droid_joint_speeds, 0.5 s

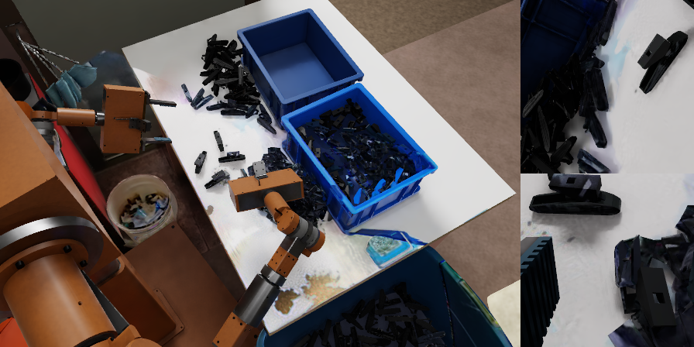R joints 115 -87 -104 -87 51 77 -47, 445 -24 78, 28 75 -60, 92 -40 -6, 46. L joints -60 -72 148 -142 52 54 22, 344 203 143, 84 -33 -43, -53 -36 -77, 88. Camera 113 -465 988, 32 40 -86, 78 -63 0

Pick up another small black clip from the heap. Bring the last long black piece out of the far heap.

[-0.30, 0.27, 0.24, -0.24, 0.30, -0.10, -0.29, 0.48, 0.00, 0.00, 0.00, 0.00, 0.00, 0.00, 0.00, 0.00]
